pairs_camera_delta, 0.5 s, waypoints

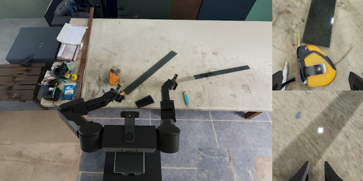R 365 -68 1494, 52 -16 84, 77 52 -38, 20. L -142 34 1364, 40 -9 91, 80 52 -30, 87. Camera 1278, 0 -50 -87

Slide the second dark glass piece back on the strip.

R: position x=-2 y=-7 z=-15 rotation rx=-0.7 ry=-0.3 rz=-0.8 grip=+1 | L: position x=+10 y=-4 z=+25 rotation rx=+0.0 ry=+0.4 rz=+0.8 grip=+2
